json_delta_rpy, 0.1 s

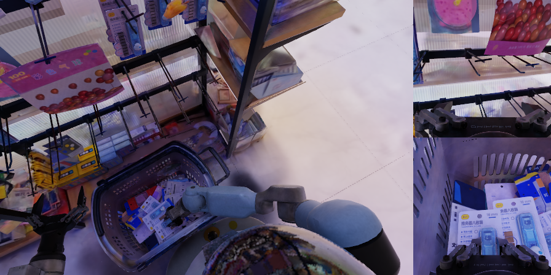R 276 164 193, -1 55 -84, 99 14 8, 24. L 419 326 720, 93 -25 -25, -26 -96 -1, 104. Camera 121 27 1378, 36 -18 -91, -45 -89 0

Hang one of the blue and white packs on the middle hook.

{"right": {"position": {"x": 0.3, "y": -2.7, "z": 11.8}, "grip": 0.10}}
